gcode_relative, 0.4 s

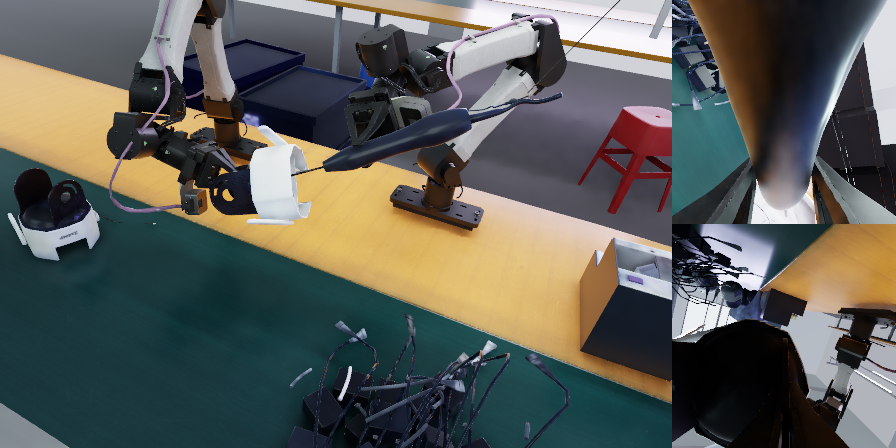R 313 -10 156, -17 94 -30, -91 -26 -31, 3. L 281 198 262, 96 15 -25, 29 -32 90, 35. Camera 881 421 580, -75 -32 -58, -44 90 7

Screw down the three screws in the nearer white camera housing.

T1 G91 G1 X0.0 Y0.0 Z0.0 A-0.1 B0.1 C0.0 S0.0
T2 G91 G1 X0.6 Y-2.0 Z0.0 A-0.2 B0.0 C-0.1 S0.0
